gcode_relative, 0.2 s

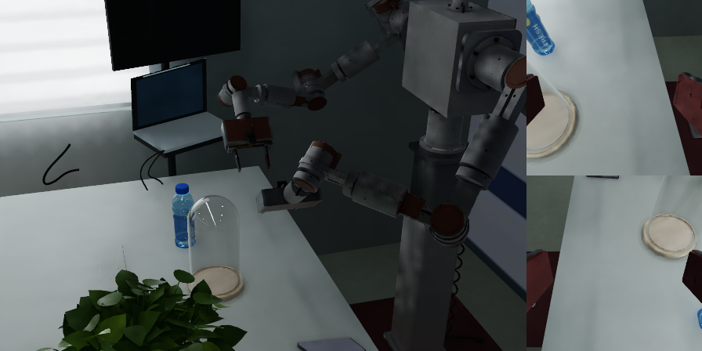R 549 -157 260, 0 76 -64, 100 0 0, 84. L 546 124 264, 0 -77 -64, -100 0 -1, 84. Base. Camera 971 1632 1128, -22 -87 -44, -97 25 0

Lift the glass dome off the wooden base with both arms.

M100 (base) 9.2 4.6 0.0
